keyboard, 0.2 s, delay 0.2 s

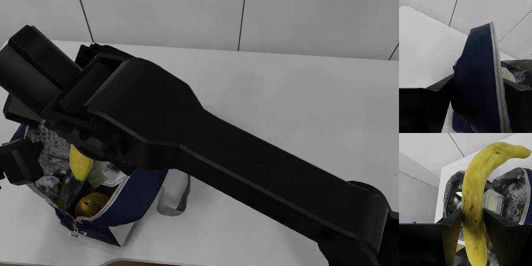R -152 395 305, -34 70 62, 87 48 -7, 27. L -292 507 320, 33 49 81, 88 -46 -9, 50. Camera 673, 0 82 57, 100 0 0

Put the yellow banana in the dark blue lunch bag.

R> a1 x10 L> x7
